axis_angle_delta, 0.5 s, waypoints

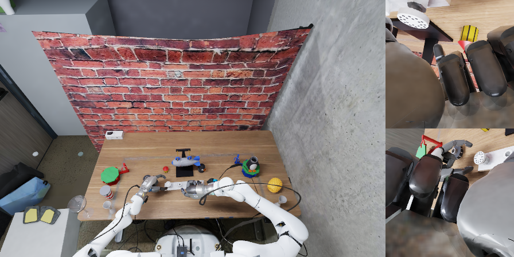R 446 -26 231, 87 34 -34, 39 -91 9, 86, tips -80 -115 229, -75 -222 227, -30 -140 134, -6 -137 140, 10 -146 127. L 522 154 70, 15 -63 -76, 97 24 -1, 62, tips -67 136 220, -68 212 220, -28 153 120, -7 157 116, 12 162 110. Camera -71 -41 1339, 65 0 -76, -2 -100 -1

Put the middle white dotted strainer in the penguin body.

right position: 0.0 0.0 0.0; gripper: 8.8; thumb: 0.0 0.0 0.0; index: 0.0 0.0 0.0; middle: 0.0 0.0 0.0
left position: 0.3 -1.7 -2.1; gripper: 6.1; index: 0.0 0.0 0.0; middle: 0.0 0.0 0.0
